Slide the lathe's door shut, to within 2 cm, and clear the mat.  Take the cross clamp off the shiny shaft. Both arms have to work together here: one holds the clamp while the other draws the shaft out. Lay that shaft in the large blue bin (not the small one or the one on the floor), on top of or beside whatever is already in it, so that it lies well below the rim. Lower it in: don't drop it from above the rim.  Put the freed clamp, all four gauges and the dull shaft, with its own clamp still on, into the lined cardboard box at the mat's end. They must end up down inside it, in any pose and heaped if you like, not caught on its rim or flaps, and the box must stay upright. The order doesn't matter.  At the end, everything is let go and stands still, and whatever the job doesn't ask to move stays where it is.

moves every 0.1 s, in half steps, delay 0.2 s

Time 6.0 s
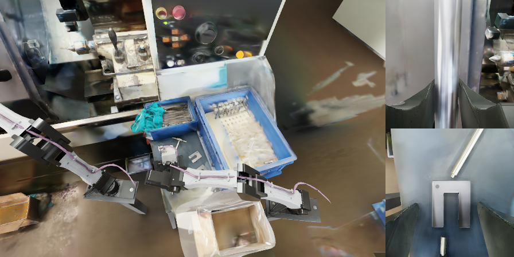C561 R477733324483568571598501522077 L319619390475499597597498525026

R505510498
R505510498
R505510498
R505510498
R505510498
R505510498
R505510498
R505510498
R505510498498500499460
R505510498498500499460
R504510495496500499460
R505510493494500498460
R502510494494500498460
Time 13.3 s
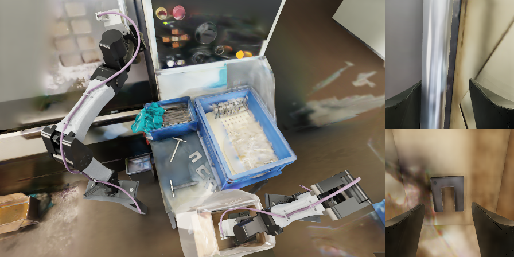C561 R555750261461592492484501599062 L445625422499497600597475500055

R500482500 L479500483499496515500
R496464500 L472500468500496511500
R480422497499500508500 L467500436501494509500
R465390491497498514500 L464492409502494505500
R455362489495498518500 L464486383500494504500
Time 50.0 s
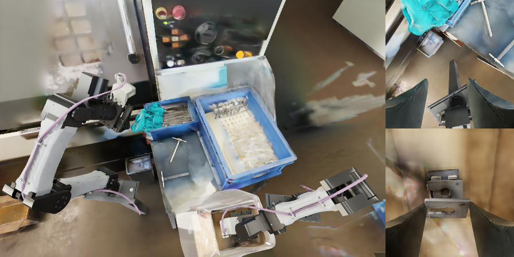C561 R556748263462592494485500599056 L440660346536581546580499440050

R494500493
R494492493
R492490493
R492490493
R492490493
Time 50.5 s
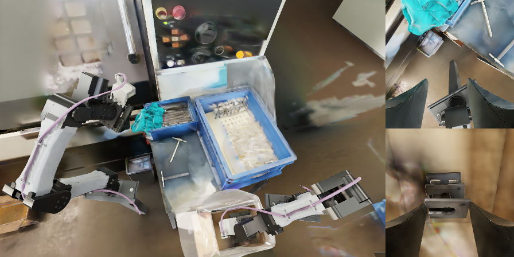C561 R557750262463593494484500599056 L440660346536581546580499440050

R492490493
R491490495
R491490495
R491490495
R491492495
R491492495
R493494495
R493494497
R494496498
hold
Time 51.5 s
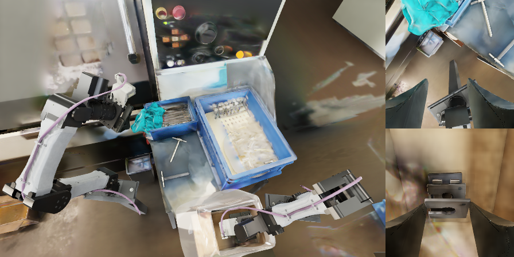C561 R556749262462592493484501599056 L440660346536581546580499440050

hold
hold
hold
R500500500500500500514
R500500500500500500513
R500500500500500500512
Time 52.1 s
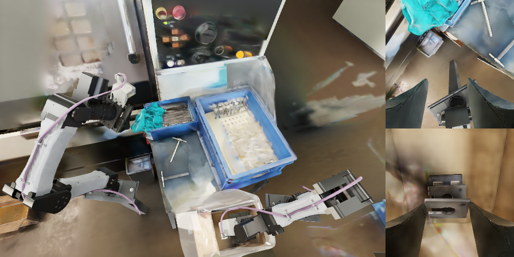C561 R556748262462592493484501599056 L440660346536581546580499440050

hold
hold
hold
R497486501
R496468500
R482436497500500500500
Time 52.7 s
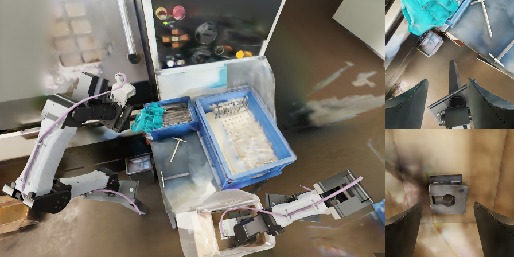C561 R556748262463593493484500599068 L440660346536581546580499440050

R472412496
R464394494497502503500
R464388494
R463382496497502501500
R465378497
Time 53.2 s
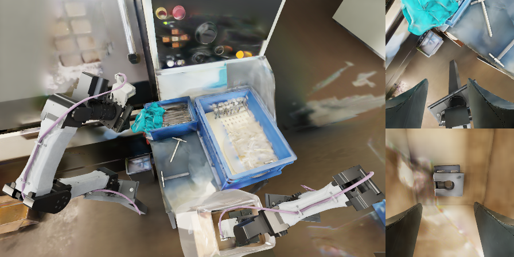C561 R554730261466594494483500599068 L440660346536581546580499440050

R456376502
R452376507499502504500
R436388527
R422404541
R404448572500498500490
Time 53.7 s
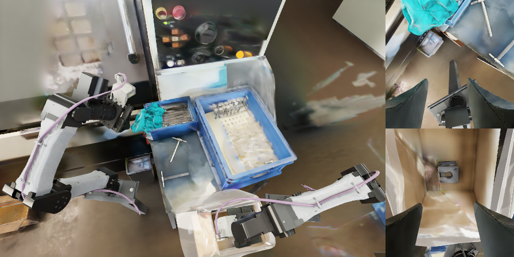C561 R544699263465593494485501599068 L440660346536581546580499440050

R392478591502496501490
R391514606502494501487
R394534607502490501493
R392546608499488502490
R390546608499488504493
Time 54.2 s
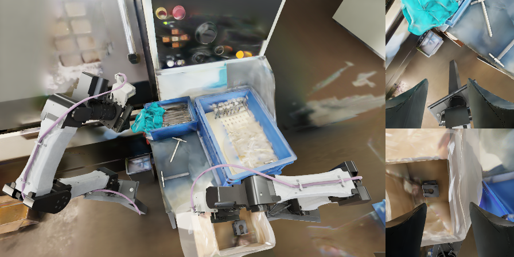C561 R524695281463593496489500599053 L440660346536581546580499440050

R389554605498488506490
R389560603498488506494
R392574597498488506493
R393586594498488506500
R409592574496488505500
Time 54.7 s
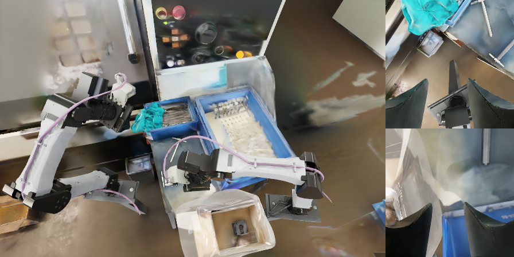C561 R501704303459591494486500599040 L440660346536581546580499440050

R423592560496488505500
R449572538497490503500
R465552525497492503500
R482532514497494501500
R487522512
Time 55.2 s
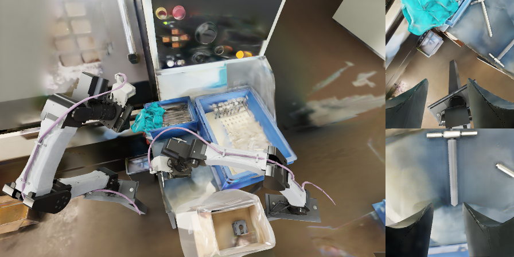C561 R487717314457590491480500598038 L440660346536581546580499440050

R491522512
R496526511
R498530510
R498530510
R499526508
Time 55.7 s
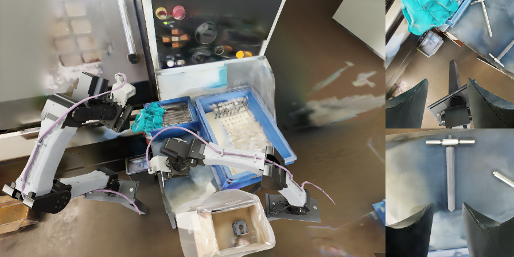C561 R486717314455589490478500598038 L440660346536581546580499440050

R498514506
hold
hold
hold
hold
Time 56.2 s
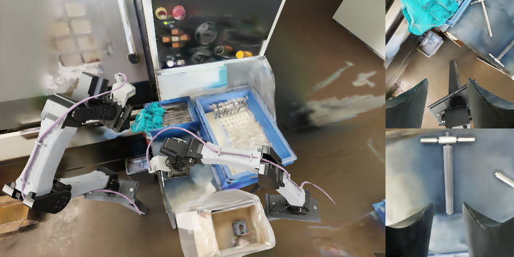C561 R486720315457589489479501598038 L440660346536581546580499440050

R498512499
R497526501
R503556499499498497500
R512584496498496493500
R524594492496496488500
R529586492495498485500
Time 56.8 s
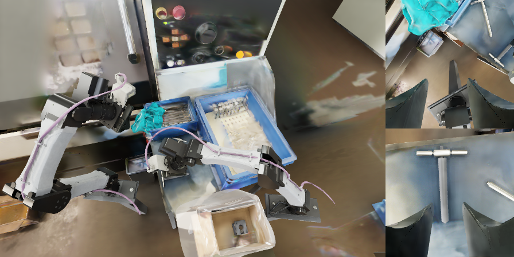C561 R481724316451587491478498597038 L440660346536581546580499440050

R526562493496500488500
R522546493497500490500
R522536493497500490500
R522532493497500490500
R524532492497500490500
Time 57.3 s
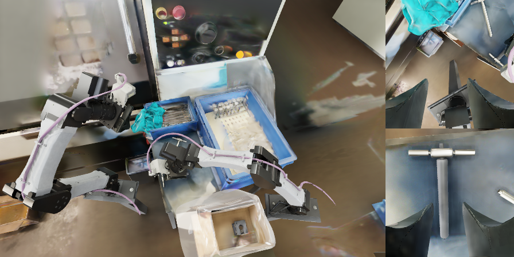C561 R482731316453588490477499597038 L440660346536581546580499440050

R524528494497500490500
R524528494497500490500
R517520494498500493500
R512514496
R508508497
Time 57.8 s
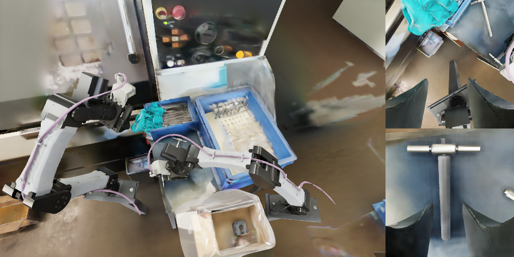C561 R484734316455589489477500597038 L440660346536581546580499440050

R508508497
R510508497
R508508497
R508508497
R507508498
R507508498
R507508498
R507508498
R507508498
R507508498499500497463
R507508498499500497463
R508508497499500497483
R507508494499502497488
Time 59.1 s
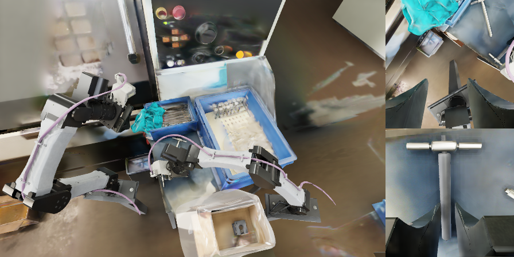C561 R484734316455589489476500597013 L440660346536581546580499440050

R506508496500502496488
R508508497500502496488
R507490498 L515520499500498500500
R507472498 L530540499500496500500
R518436488498498499490 L553580497496490500500
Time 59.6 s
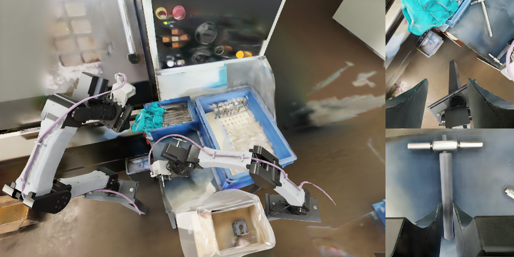C561 R485734316455589489476500597013 L441661346536580547580499440050

R522402476500492506490 L564606495495484502500
R534376455499484519490 L572626491492478503493
R542350437499474532490 L572632491494472504493
R542326418498464544490 L571634493497468503492
R540314408496460550490 L570638497496466505500
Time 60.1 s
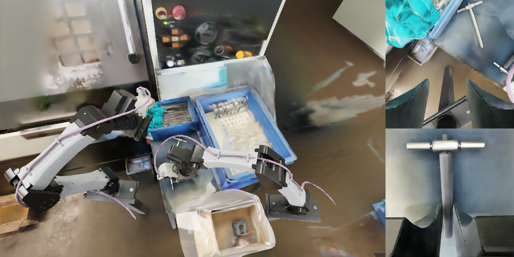C561 R499730310465592483474508596013 L457681345538580546580497440044

R549322401494462549490 L568640496499460504495
R558338400493464545490 L570638497504456501500
R570358396494474538490 L558622499509456499500
R579372395494484532490 L547608501511454500500
R590390395496504526490 L526574504511462500500
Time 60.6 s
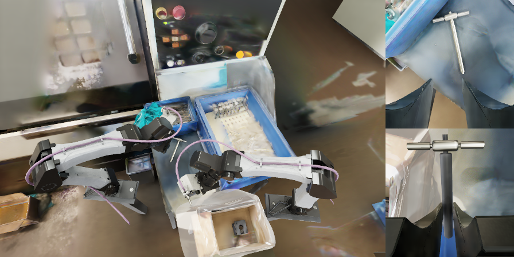C561 R518705289454584471453505588013 L478710344530579553590496456037

R597406398498522521490 L512548507511470500500
R600442408501540513490 L497524507510478502500
R597474420502554505490 L493514506507486503500
R579524445504556501490 L490510503505492504500
R557554464504554501490 L491510501503494503500
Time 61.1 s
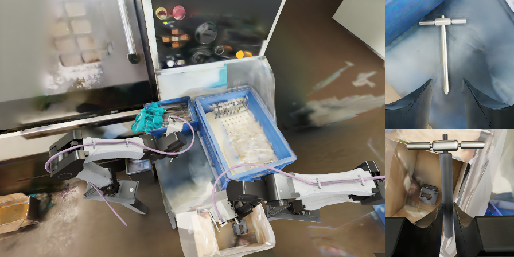C561 R543701266452584475460503591013 L481717344523577560595496468037

R527572485503544503490 L492510499503496503500
R507574492502534507490 L492510499503498503500
R493572495501524509490 L494510500
R490576492502516505490 L496506500
R489578489501512503490 L498504499
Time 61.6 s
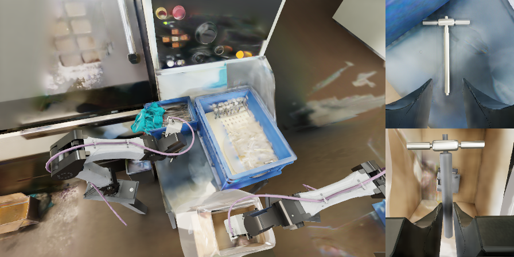C561 R554724262455589488478502598013 L480718344521576561595498470037

R487578489500510504490
R482572485500508506490
R479566481500506506490
R473546477498504510490
R467532474499504513490
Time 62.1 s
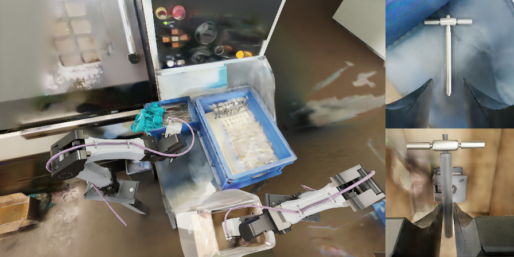C561 R557745261461591491482502598013 L480718344521576561595498470037

R461514474499504515490
R457504477499504515490
R458490482498504516490
R459482484498502516490
R463480486497502514490
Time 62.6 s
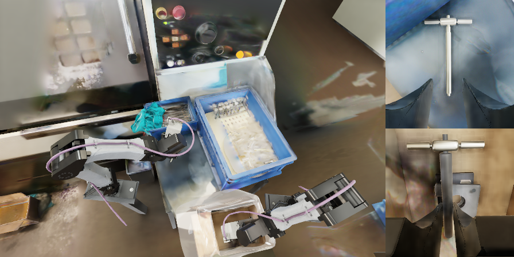C561 R558754259461592492483501598013 L480718344521576561595498470037

R463478486497502514490
R463478486497502514490
R463478486497502514490
R465480486497500514490
R466480487498500512490
R470482488498500510490
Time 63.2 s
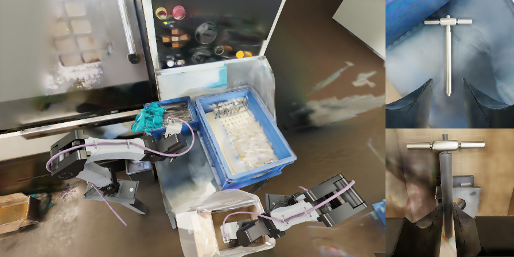C561 R557754259459591492483501599013 L480718344521576561595498470037

R476484489497500507490
R484488492498500506490
R491492496
R494494498
R496496499
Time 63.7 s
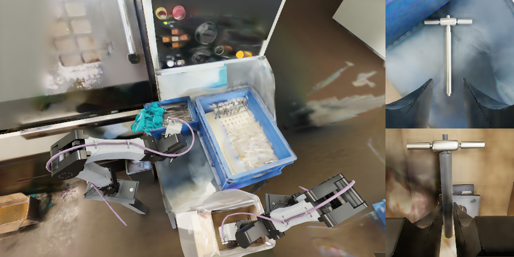C561 R554752257457590492483501599013 L480718344521576561595498470037

R496498499
hold
hold
hold
R502500501500500500515 L502514501
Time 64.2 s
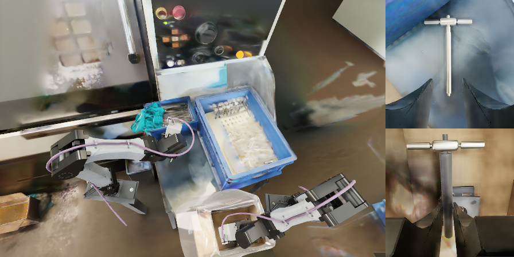C561 R553751257456589491483501599013 L480718344521576561595498470037

R502500501500500500515 L501528503
R502500501500500500513 L497552501
R504504501 L496564500
R506504502 L494558500
R506504502 L492544499
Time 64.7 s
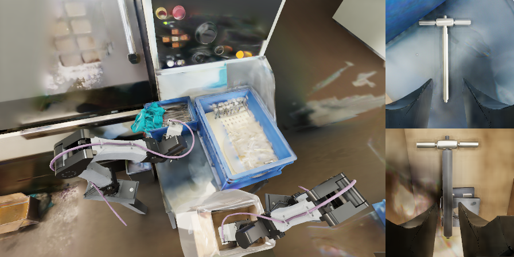C561 R553751257455589491483501599027 L481725345522575562595496470037

R506504502 L496528500
R506504502 L497520501
R506504502 L497512501
R506504502 L497506501
R506504502 L497504501
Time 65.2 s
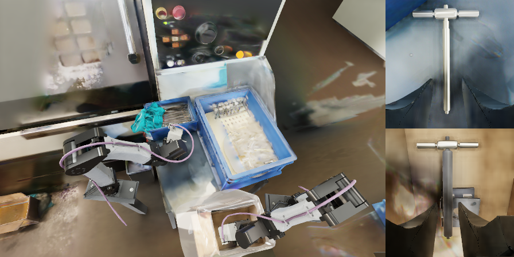C561 R552751257455589491483501599027 L481732345521576562595498470037

R506504502 L497504501
R504504501 L497504501
R506504502 L498504499
R504504501 L498504499
R506504502 L498504499
R504504501 L498504499
R504504501 L498504499
R504504501 L498504499
R504502501 L498504499
L498504499
L498504499
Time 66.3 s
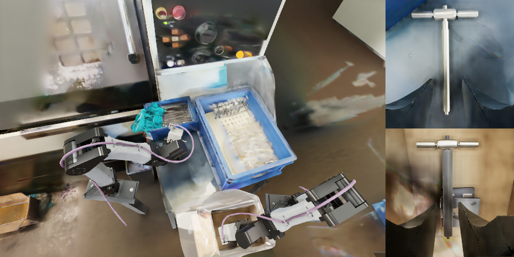C561 R553751257455589491483501599027 L481732345522576562595498469037

L498504499
L499504497
L498504499
L498504499
L498504499
L499504497499500502462
L498504499499498502462
L497500497499498502484
L497500497497498501492
L496500499499498502492
L496500499499498502492
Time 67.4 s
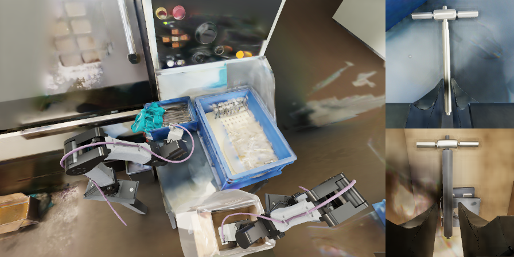C561 R553751257455589491483501599027 L481732345522576562595498469008

R500484504502498501500 L497482497
R499468508 L497466497
R487430510503496510500 L511462476505512498492
R472398511502496516500 L534460457513526490492
R459372512504494523500 L540470453520538482492
R446358511504492527500 L534478462525544480492
R444346517506492530500 L515476478528546483492
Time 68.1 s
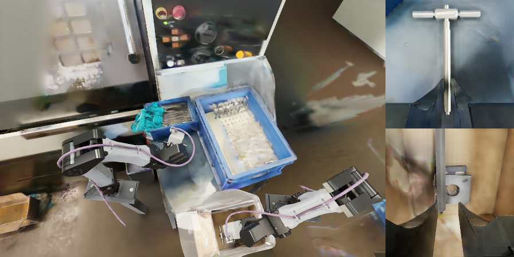C561 R558738261458591495481497598027 L484731337532573560590497456008

R449340521506490528500 L502476484530548488492
R447330527511488528505 L494470487530552488492
R445326532515484527505 L491466490530556488492
R433330545528478528507 L493456491530560484492
R426336557541472527500 L498444495529562479492
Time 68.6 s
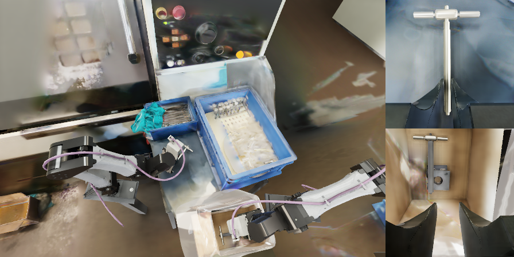C561 R553712266451587498477489597031 L484729334558557558573494432008

R414364568556464526507 L507426488526566476492
R407390575568460524505 L516414476523572473492
R410418583574458520508 L526398461519574473492
R409424587578456521506 L528392444515576478492
R412428595578452521507 L535380436511570483492
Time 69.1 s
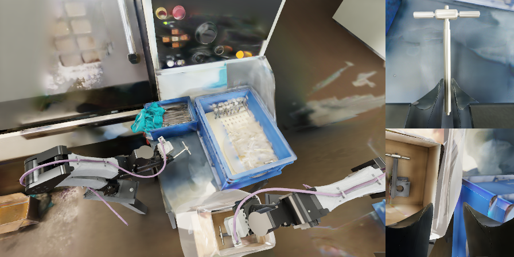C561 R538690277438577512463457582041 L481719333581543540545496411008

R419432599576450519500 L549350444511564478492
R434452605577444512506 L557328447514558475492
R445468603574438507500 L551328447512552479492
R449472592567436511505 L544338446511548483492
R448470579558432516500 L541344443511546483492
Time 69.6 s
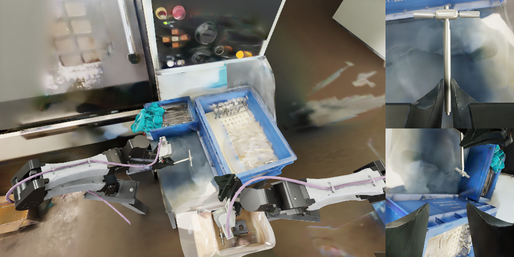C561 R521679299422557525457422544050 L484705322589546507511493401008

R460476549544440513500 L534372457511536483492
R468482522531450508500 L525400469510526485492
R476488495519462505500 L516426480508516486492
R483492489509474504500 L513436488508510484492
R489498489506484502500 L512440492508508484492
